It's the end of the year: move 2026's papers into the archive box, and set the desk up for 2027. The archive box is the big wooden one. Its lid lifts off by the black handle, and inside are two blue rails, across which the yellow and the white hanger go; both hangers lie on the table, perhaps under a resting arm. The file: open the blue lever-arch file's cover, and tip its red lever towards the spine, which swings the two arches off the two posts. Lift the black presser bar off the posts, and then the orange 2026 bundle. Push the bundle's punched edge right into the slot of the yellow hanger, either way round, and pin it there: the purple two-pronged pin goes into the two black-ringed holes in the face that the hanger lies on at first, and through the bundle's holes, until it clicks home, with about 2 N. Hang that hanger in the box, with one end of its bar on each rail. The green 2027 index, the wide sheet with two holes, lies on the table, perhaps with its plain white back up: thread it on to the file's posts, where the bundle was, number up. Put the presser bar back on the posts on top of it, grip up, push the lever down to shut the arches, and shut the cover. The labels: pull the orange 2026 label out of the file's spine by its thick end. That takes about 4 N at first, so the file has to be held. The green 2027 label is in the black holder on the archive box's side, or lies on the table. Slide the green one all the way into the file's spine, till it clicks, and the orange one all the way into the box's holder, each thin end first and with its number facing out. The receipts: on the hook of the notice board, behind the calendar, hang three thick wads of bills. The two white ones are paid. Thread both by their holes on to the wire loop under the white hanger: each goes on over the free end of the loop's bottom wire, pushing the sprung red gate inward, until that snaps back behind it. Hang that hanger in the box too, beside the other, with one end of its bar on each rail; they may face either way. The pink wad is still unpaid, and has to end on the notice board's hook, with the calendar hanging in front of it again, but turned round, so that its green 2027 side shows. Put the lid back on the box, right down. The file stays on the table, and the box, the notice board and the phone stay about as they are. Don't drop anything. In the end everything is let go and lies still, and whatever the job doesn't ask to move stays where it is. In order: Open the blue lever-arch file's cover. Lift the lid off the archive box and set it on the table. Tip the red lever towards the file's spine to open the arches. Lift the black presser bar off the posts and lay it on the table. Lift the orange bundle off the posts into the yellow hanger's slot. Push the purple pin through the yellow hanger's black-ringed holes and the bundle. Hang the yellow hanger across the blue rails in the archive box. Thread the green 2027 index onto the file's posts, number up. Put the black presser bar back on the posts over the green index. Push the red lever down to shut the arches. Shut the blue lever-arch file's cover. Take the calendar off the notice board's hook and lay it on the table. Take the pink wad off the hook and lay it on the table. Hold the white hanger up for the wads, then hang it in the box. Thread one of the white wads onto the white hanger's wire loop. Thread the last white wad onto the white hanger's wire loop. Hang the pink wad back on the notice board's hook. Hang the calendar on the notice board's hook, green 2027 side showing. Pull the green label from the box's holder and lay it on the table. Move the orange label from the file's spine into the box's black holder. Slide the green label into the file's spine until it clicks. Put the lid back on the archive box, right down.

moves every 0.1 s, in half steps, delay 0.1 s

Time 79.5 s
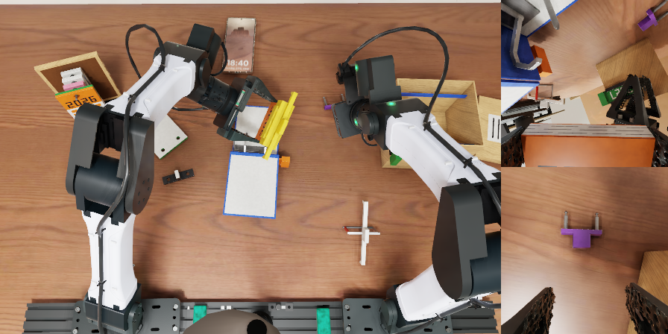C570 R553701353499587549597489522054 L509692342582554481544462581080

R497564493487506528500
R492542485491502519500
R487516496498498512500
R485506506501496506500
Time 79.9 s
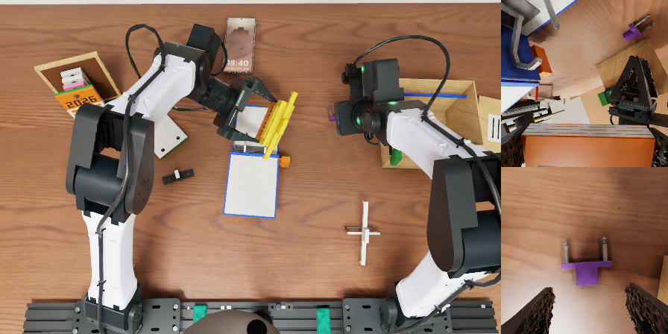C570 R553708356493588547599499517054 L509692342582554481544462581080

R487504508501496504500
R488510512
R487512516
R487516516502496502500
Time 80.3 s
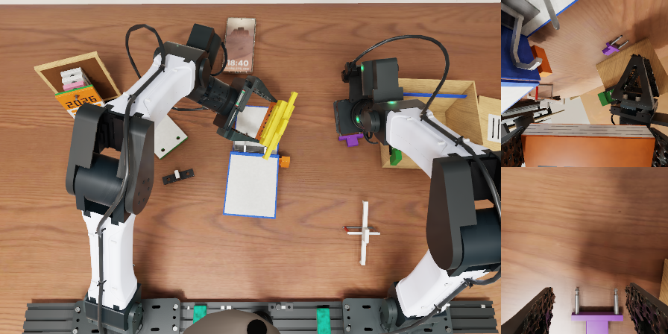C570 R553708357493587548599499516054 L509692342582554481544462581080

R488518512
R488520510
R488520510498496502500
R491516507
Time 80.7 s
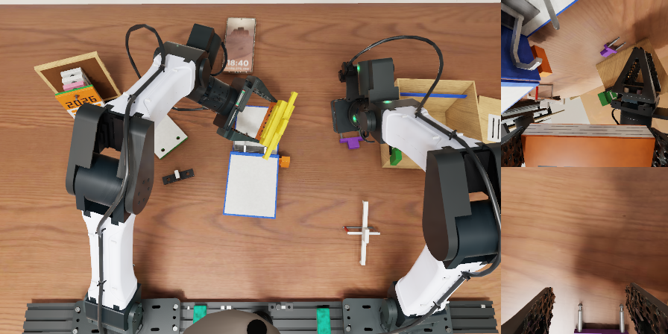C570 R552711358493587548599499517054 L509692342582554481544462581080

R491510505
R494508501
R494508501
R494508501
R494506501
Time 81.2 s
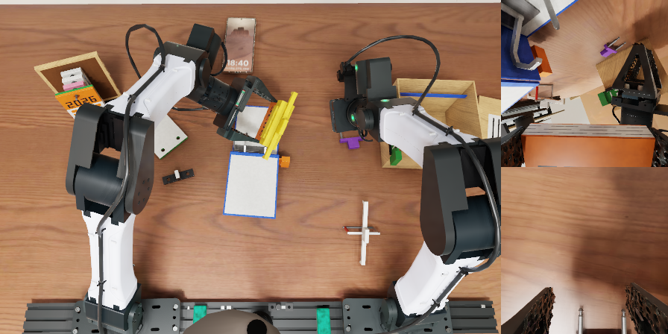C570 R552712359493588547599499517054 L509692342582554481544462581080

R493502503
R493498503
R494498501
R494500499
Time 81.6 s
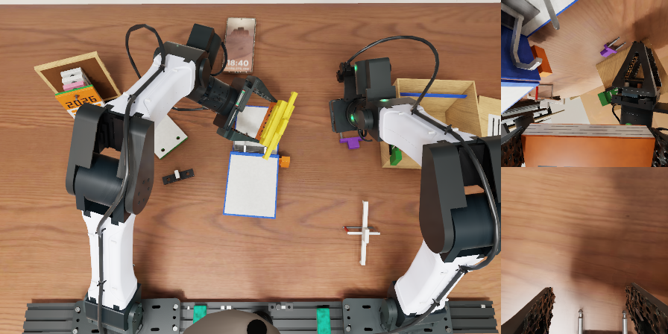C570 R552713359493588547599499517054 L509692342582554481544462581080

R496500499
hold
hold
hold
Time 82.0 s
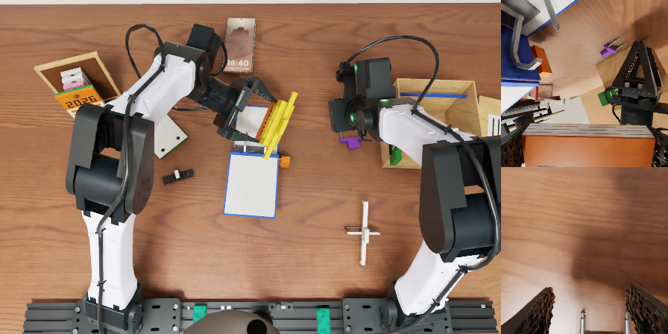C570 R551712359492588547598500517054 L509692342582554481544462581080

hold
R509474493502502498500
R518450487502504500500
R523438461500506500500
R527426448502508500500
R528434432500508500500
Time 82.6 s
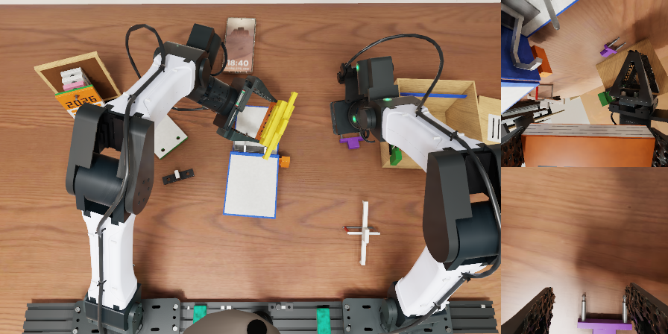C570 R552708356492589545598500518054 L509692342582554481544462581080

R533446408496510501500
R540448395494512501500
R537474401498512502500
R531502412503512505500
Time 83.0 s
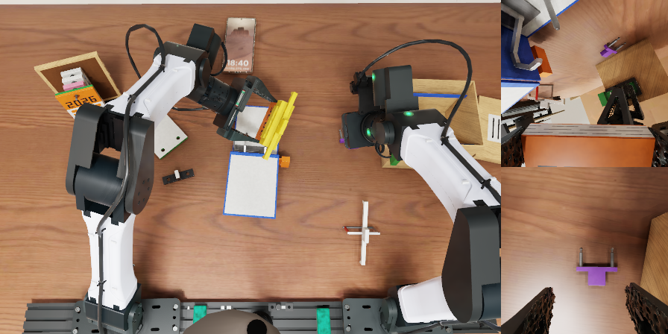C570 R555698342493590544599500516054 L509692342582554481544462581080

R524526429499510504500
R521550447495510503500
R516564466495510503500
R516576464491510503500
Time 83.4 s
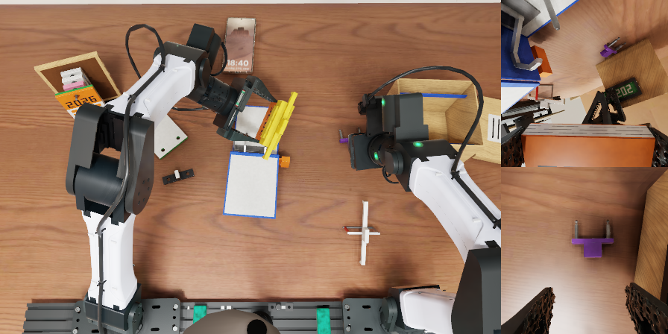C570 R557701334492588546599501514054 L509692342582554481544462581080

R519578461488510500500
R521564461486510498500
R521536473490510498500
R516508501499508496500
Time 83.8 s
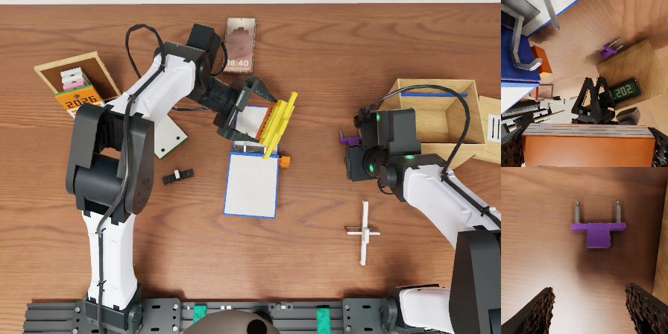C570 R556710331491589544599503515054 L509692342582554481544462581080

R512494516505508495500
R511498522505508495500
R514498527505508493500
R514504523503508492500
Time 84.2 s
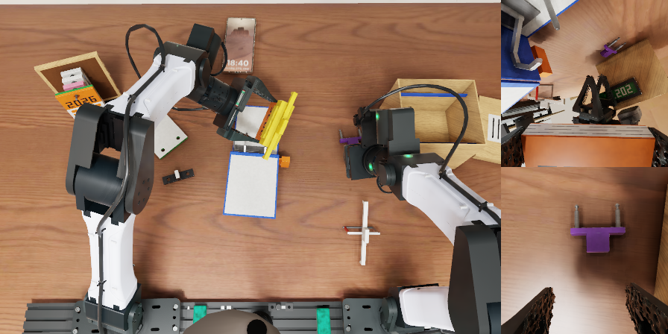C570 R556711333491589545599503514054 L509692342582554481544462581080

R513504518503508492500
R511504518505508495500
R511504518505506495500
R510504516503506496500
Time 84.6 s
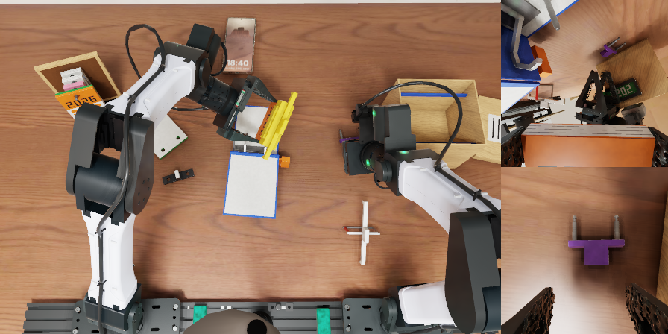C570 R556712336492588547599501514054 L509692342582554481544462581080

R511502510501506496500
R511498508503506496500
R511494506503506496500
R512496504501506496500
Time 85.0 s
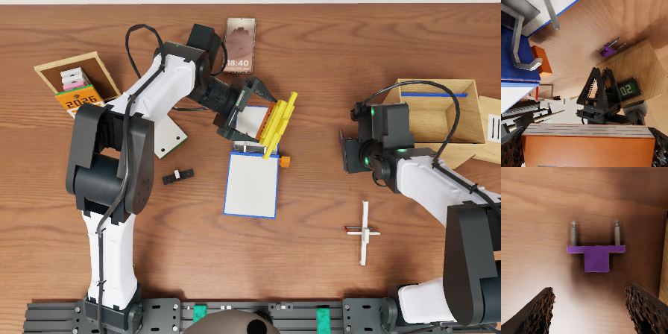C570 R556713337492588547599501514054 L509692342582554481544462581080

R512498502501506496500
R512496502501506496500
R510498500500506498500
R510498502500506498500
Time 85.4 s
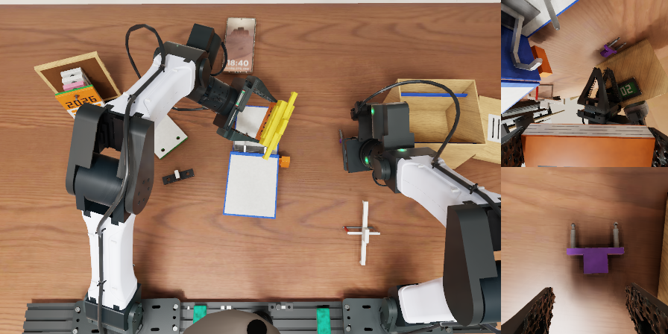C570 R556712337493588548599501514054 L509692342582554481544462581080

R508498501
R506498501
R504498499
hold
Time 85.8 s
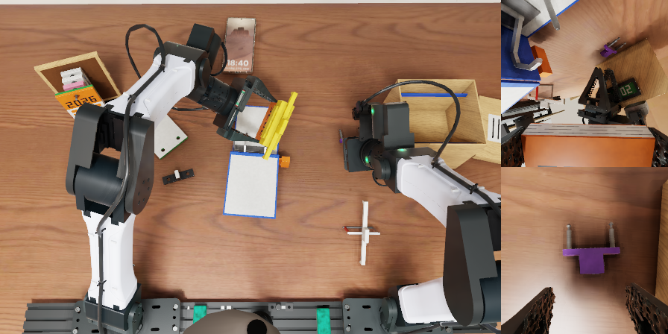C570 R557712337495588548599500512054 L509692342582554481544462581080

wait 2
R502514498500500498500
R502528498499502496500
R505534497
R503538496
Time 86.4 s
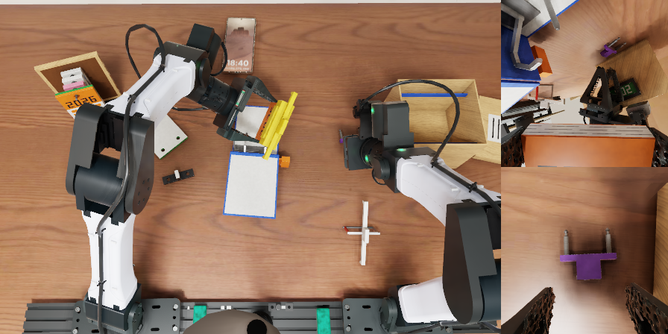C570 R558712339496587550599498510054 L509692342582554481544462581080

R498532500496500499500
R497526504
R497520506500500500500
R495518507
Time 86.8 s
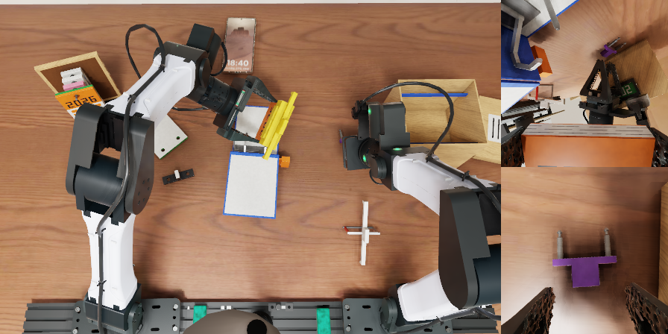C570 R558716340498587549599497510054 L509692342582554481544462581080

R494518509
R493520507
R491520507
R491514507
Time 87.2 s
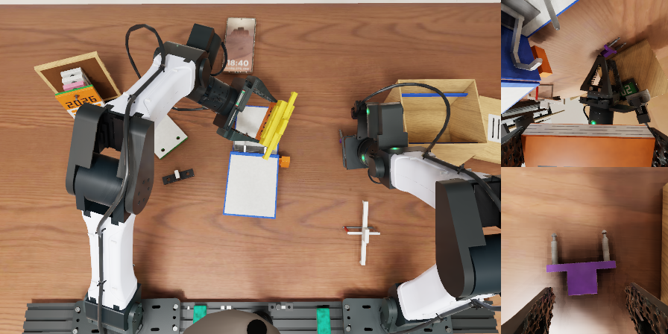C570 R559718341499587549600496509054 L509692342582554481544462581080

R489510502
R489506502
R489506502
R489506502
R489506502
